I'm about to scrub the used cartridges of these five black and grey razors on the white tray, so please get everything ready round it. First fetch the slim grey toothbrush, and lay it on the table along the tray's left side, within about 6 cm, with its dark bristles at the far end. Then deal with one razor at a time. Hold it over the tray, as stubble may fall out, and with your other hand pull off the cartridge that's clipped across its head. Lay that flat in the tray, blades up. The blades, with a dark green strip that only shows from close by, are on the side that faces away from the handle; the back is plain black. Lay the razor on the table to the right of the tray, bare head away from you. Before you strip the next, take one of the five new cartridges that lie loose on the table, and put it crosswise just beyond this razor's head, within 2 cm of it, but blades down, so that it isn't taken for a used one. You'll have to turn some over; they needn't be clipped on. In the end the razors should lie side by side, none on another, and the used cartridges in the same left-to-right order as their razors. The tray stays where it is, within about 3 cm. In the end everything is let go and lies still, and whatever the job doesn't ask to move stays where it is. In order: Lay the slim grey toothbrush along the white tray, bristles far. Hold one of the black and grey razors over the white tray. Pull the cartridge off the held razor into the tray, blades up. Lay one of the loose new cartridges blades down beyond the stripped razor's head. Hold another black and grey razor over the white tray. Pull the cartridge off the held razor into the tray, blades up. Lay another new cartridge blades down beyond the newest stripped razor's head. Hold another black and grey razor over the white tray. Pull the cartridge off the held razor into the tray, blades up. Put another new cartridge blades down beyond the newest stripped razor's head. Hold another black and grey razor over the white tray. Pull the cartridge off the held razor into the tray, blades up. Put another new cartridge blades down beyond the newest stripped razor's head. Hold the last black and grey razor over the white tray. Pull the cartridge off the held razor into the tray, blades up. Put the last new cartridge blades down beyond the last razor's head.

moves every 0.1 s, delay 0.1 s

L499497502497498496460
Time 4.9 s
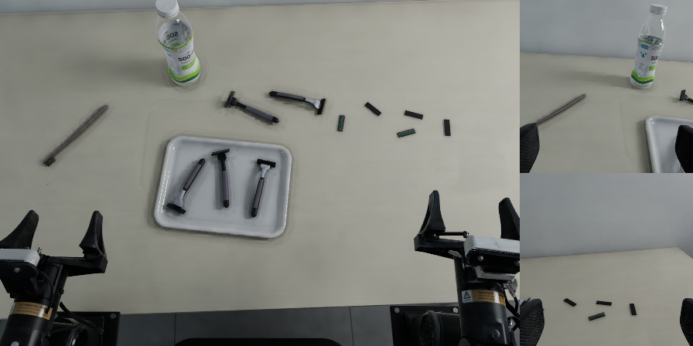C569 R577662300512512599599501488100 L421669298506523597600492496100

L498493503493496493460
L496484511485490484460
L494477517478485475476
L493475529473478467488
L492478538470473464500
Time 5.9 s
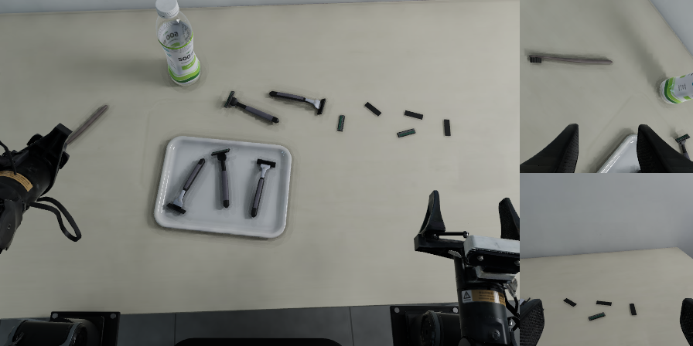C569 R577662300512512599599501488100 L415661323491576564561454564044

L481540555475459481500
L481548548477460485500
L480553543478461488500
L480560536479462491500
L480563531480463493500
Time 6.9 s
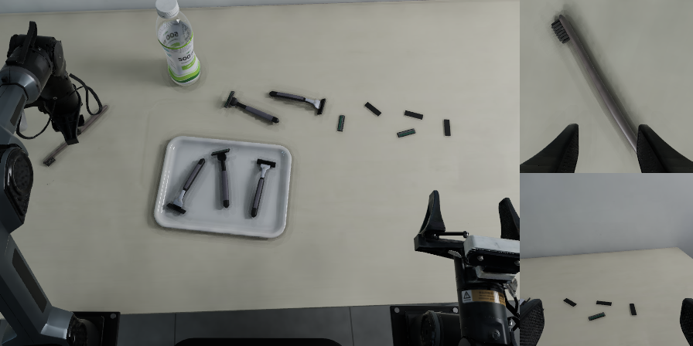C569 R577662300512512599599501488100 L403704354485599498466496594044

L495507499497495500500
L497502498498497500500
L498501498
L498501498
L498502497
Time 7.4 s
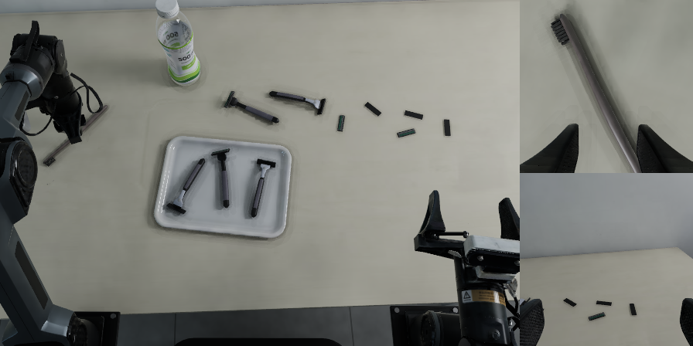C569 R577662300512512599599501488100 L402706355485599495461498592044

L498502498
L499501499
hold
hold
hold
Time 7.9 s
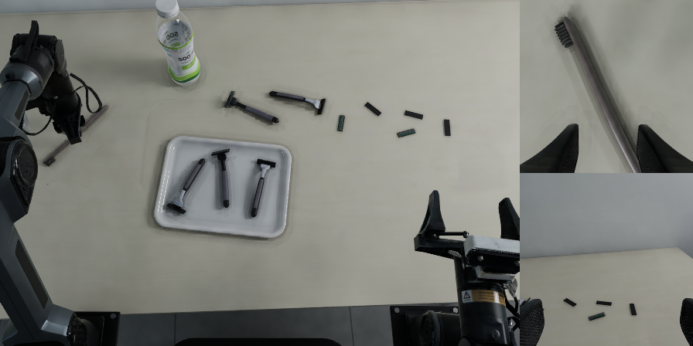C569 R577662300512512599599501488100 L401706354485599493459500591044

L500503500
L500506500
L500508500
L500509500
L500511501
L500512501501501501500
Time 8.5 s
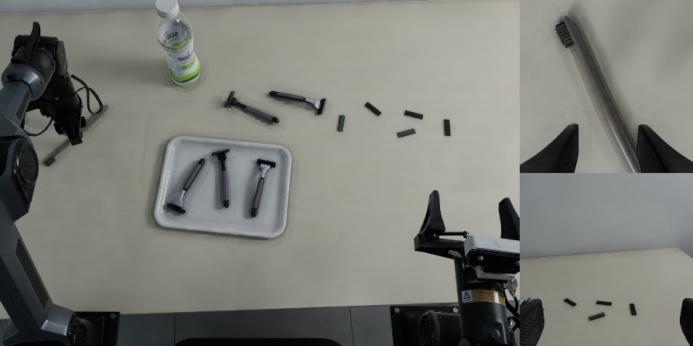C569 R577662300512512599599501488100 L401708354485599493459501591044

L500511501
L500511501
L500511501
L501510501
L501510501
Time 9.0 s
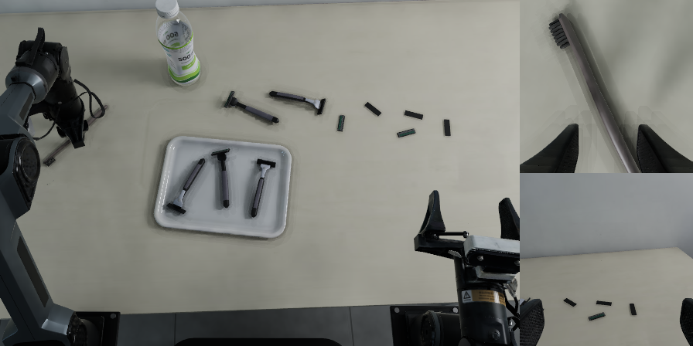C569 R577662300512512599599501488100 L401711354485599493459500591044

L501511501
L501510501
L501510501
L501510501
L501510501
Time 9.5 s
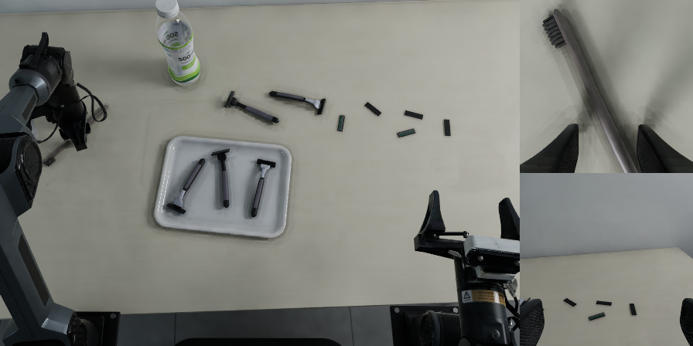C569 R577662300512512599599501488100 L401714354484599493459500591044

L501510500
L501511500
L501510501
L500500500500500500500
hold
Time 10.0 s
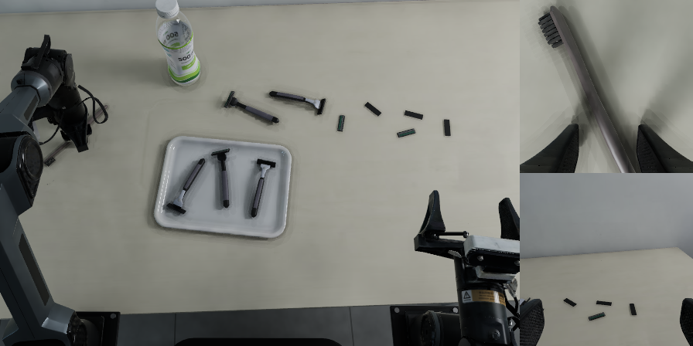C569 R577662300512512599599501488100 L401716354484599493459500591044

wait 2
L500501501500500500460
L500501501500500500460
L500501500500500500471
L501501500500500500490
L501501500500500500493
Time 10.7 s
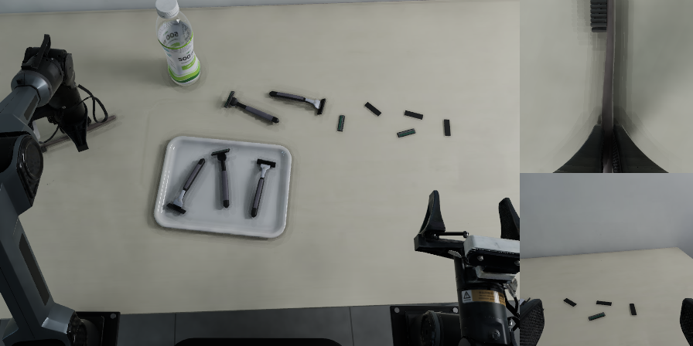C569 R577662300512512599599501488100 L401716354484599493459500591008

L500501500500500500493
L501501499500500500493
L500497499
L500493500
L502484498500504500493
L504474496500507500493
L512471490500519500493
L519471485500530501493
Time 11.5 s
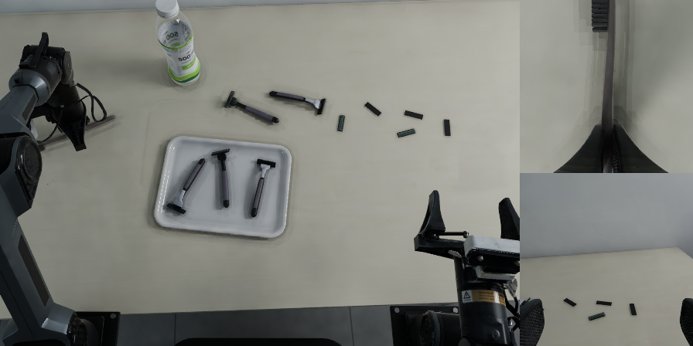C569 R577662300512512599599501488100 L401713354484599493462500592004

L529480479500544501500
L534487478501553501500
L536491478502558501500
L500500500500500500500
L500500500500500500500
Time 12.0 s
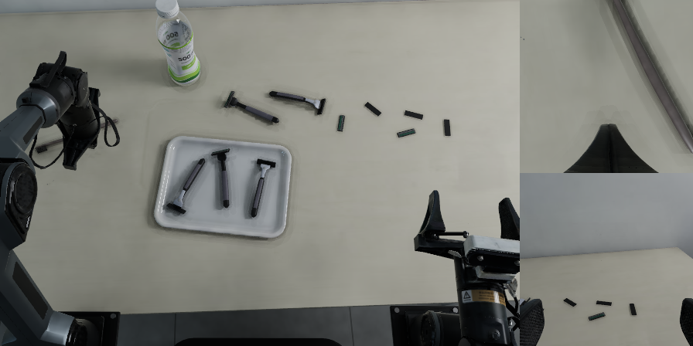C569 R577662300512512599599501488100 L411708344483599500518503598000

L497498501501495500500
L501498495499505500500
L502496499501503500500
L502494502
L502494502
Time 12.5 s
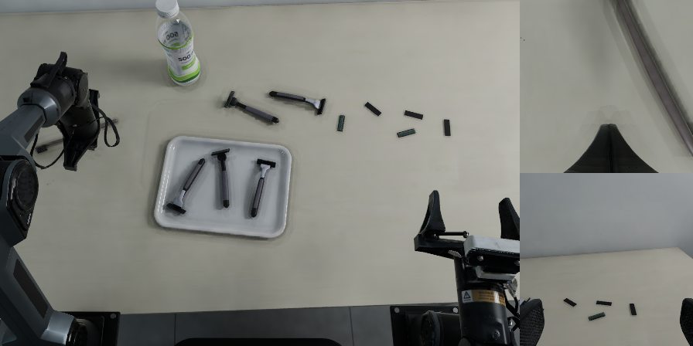C569 R577662300512512599599501488100 L410709344483599498513504599000

L500490505503497498536
L497488508503493497536
L490490516503481493527
L485492522504471489508
L482504522503466487500
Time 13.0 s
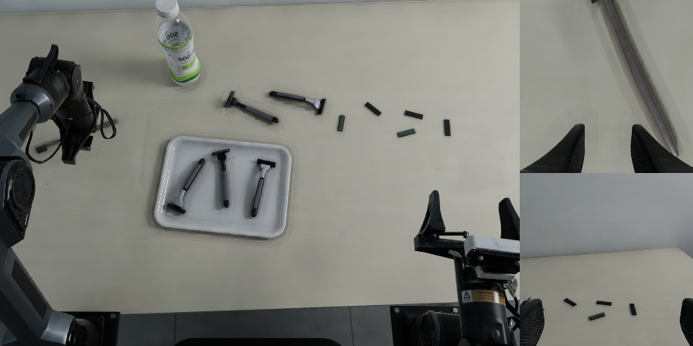C569 R577662300512512599599501488100 L409705348486599501504500600036

L483515520502466487500
L489521513500475490500
L493521508500483493500
L497517504500491496500
L499514505501495497500
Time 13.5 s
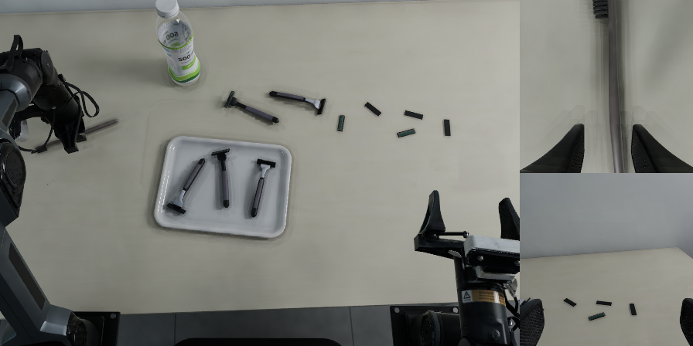C569 R577662300512512599599501488100 L403711353498600500470500595036

L499511505501497498500
L499511503
L499509502
L499507502
L500505501
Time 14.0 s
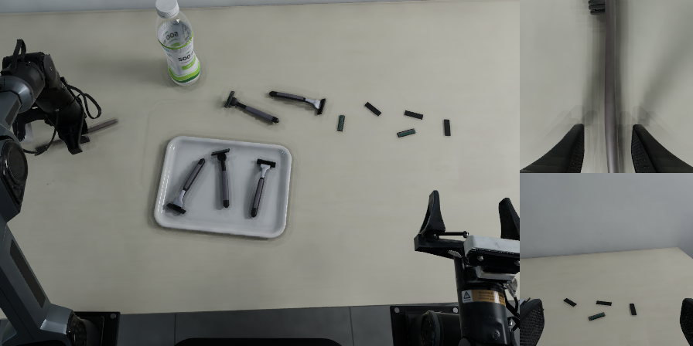C569 R577662300512512599599501488100 L403714354499600500469499595036

L500505500
L500504500
L500504500
L500504500
L499502500
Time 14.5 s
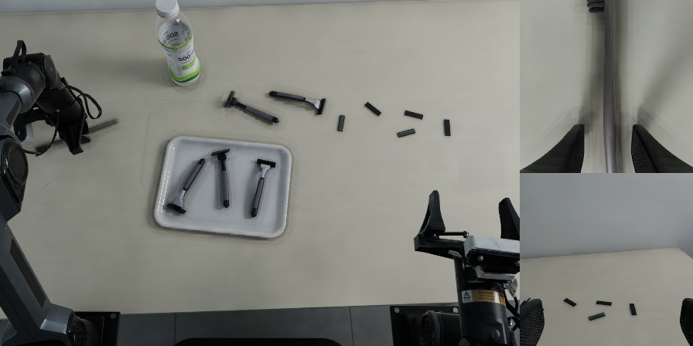C569 R577662300512512599599501488100 L404715354500600500468500595036

hold
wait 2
L500501500
L500503500
L500505500
L500506500
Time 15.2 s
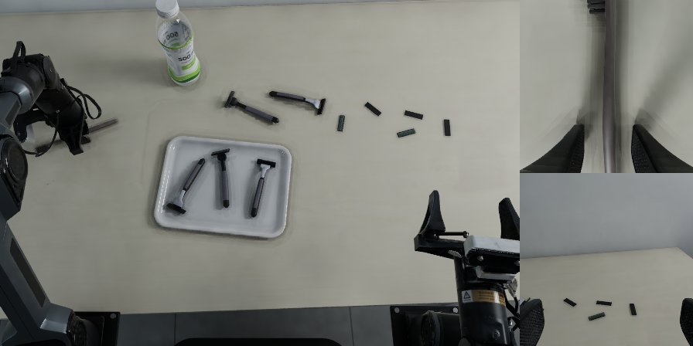C569 R577662300512512599599501488100 L403716355500600501467499594036

L500505499
L500500500
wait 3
L500501500500500500464
L500501500500500500464
L500500500500500500478
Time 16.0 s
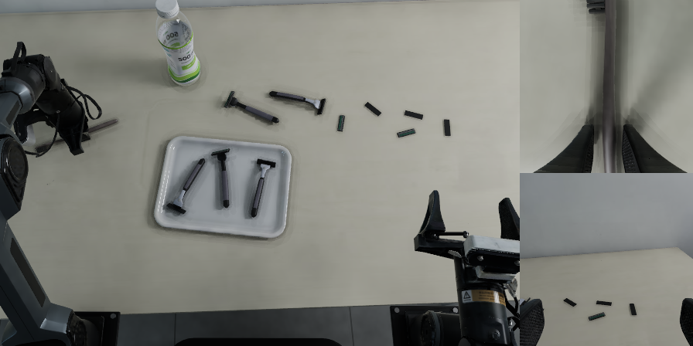C569 R577662300512512599599501488100 L403716355500600501467500594015

L500501500500500500494
L500500500500500500494
L500500500500500500494
L500496500
L500492499
L502484498500503500494
L503475497500506500494
L511470491500518501494
L518469486501529501494
L526476478501542501494
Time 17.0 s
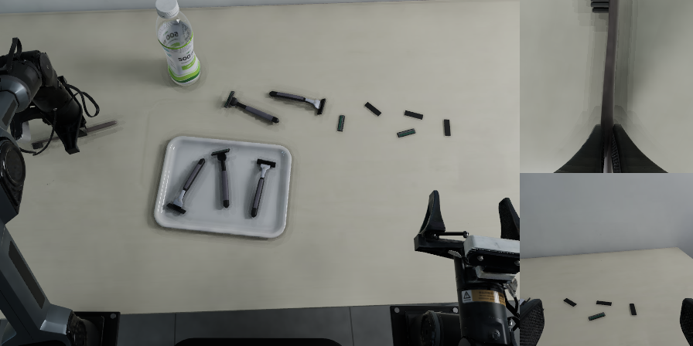C569 R577662300512512599599501488100 L404711353500600501475499597008

L533485472500551501494
L536491470499557501494
L537492471501558501494
L537493473502559501494
L536495474503559501494
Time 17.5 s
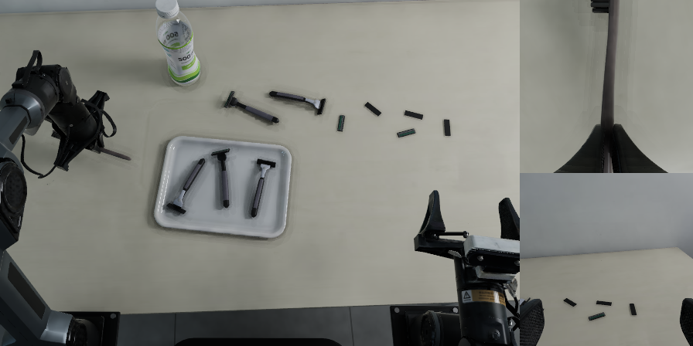C569 R577662300512512599599501488100 L416707341500600497543502590008

L536497474502559501494
L536498474502559501494
L535500474502557500494
L534501474503556500494
L529506479503547500494
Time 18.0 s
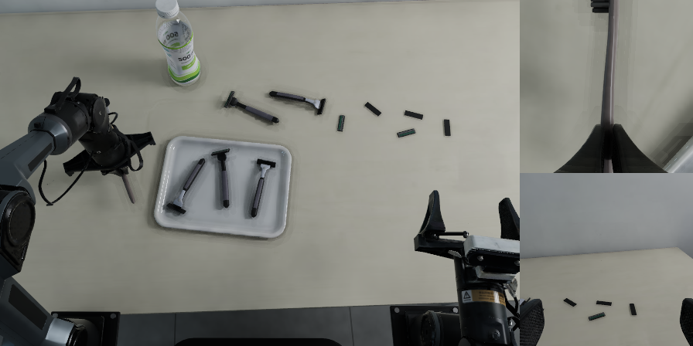C569 R577662300512512599599501488100 L430708330499600497595502532008

L524510484503539500494
L516513492502525500494
L510515497502514500494
L505513499502506499494
L503512499501503499494
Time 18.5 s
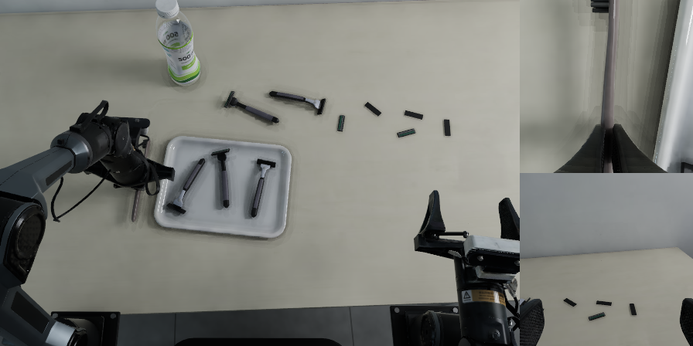C569 R577662300512512599599501488100 L437713324499600499600501491008

L502507499
L502503500
hold
hold
L502500499
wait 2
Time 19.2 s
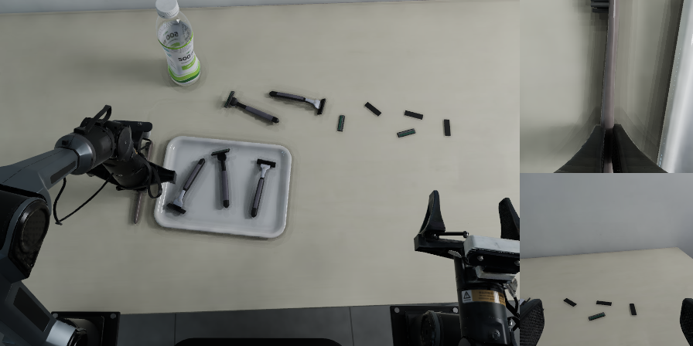C569 R577662300512512599599501488100 L437716324499600499599501490008

hold
hold
hold
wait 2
R500500500500500500460 L500499500500500500522
R500500500500500500460 L500498500500500500522
